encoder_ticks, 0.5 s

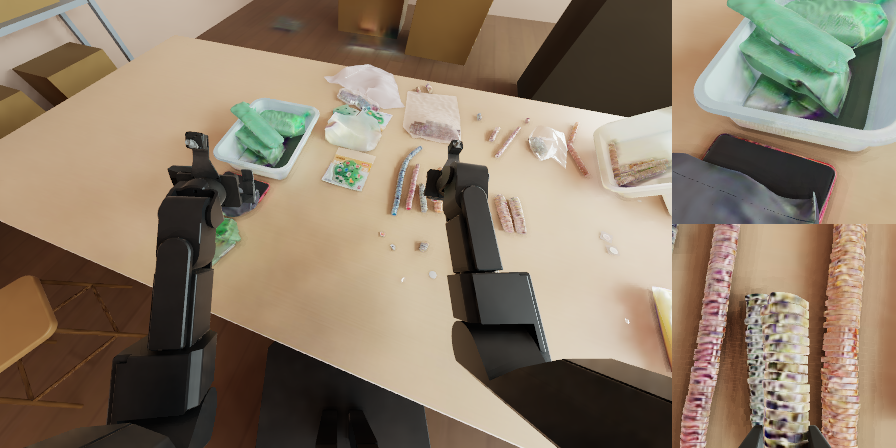R joints -17 5 1 -88 -2 -12 75, 606 -254 74, 49 -10 -86, -20 -98 0, 17. L joints 1 -10 2 114 3 1 -51, 561 265 196, 91 8 -41, 4 -99 -12, 99. Torso joints 60. Base. Camera 218 25 562, 50 0 -86, -1 -100 0
1856,2105,2065,1046,2026,1907,2900,17,2064,1936,2072,3350,2078,2058,1471,99,60,0,0,2048

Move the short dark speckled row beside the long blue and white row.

1823,2025,2108,1095,2107,1831,2895,2,2064,1936,2072,3350,2078,2058,1471,99,60,0,0,2049
